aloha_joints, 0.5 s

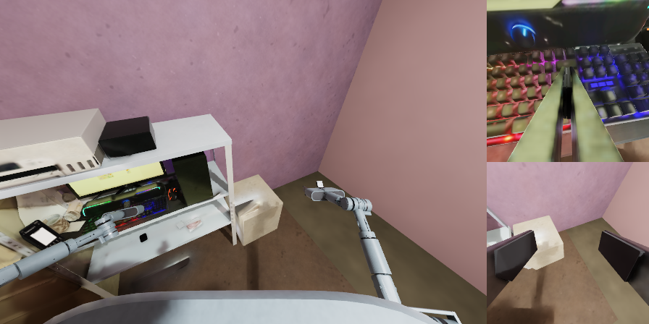R joints 115 -76 -88 -80 17 52 -8, 662 -408 155, 81 0 -59, 2 -100 2, 88. L joints -97 -46 129 -81 6 36 -74, 605 644 38, 68 20 -70, 30 -95 1, 0. Base. Camera 22 -2 846, 79 0 -61, 0 -100 0
[-1.697, -0.799, 2.251, -1.413, 0.102, 0.627, -1.284, 0.00, 2.011, -1.329, -1.534, -1.388, 0.299, 0.900, -0.135, 1.00, 0.000, 0.000, 0.000]

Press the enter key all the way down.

[-1.664, -0.720, 2.247, -1.563, 0.056, 0.713, -1.292, 0.14, 2.011, -1.329, -1.534, -1.388, 0.299, 0.900, -0.135, 1.00, 0.000, 0.000, 0.000]
